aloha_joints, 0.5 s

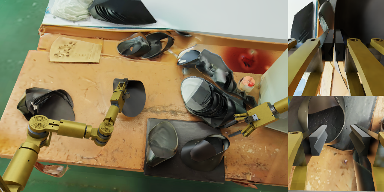R joints -40 32 73 -64 89 117 -92, 450 -391 153, -17 53 -83, 95 32 1, 39. L joints 21 72 16 -83 -2 74 -28, 695 158 121, 90 -8 -42, -43 -15 -89, 3. Camera 58 15 1179, 47 3 -88, 10 -100 2
[0.366, 1.259, 0.271, -1.444, -0.037, 1.287, -0.489, 0.03, -0.699, 0.567, 1.268, -1.125, 1.549, 2.038, -1.608, 0.43]

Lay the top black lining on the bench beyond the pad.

[0.377, 1.354, 0.371, -0.999, 0.027, 0.789, -0.547, 0.00, -0.699, 0.567, 1.268, -1.125, 1.549, 2.038, -1.608, 0.44]
